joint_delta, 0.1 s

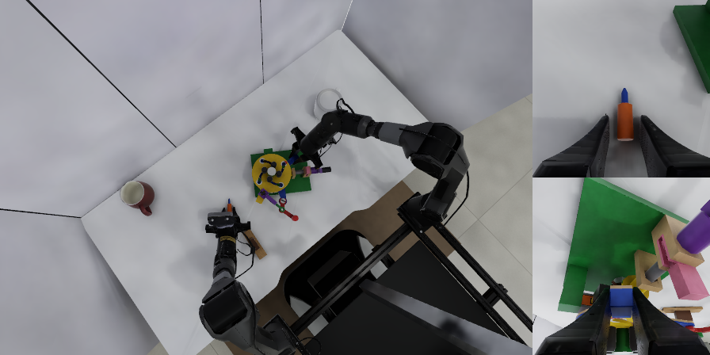R joints 18 116 -74 39 45 88, 374 -92 89, 8 50 -86, -99 13 -1, 18. L joints -6 120 -38 36 -40 -9, 385 185 13, 62 -44 -65, -57 -82 1, 28. Camera 240 140 1022, 15 -12 -98, -63 -78 0

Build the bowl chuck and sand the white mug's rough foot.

R500500500500500500490 L496500492500499500501
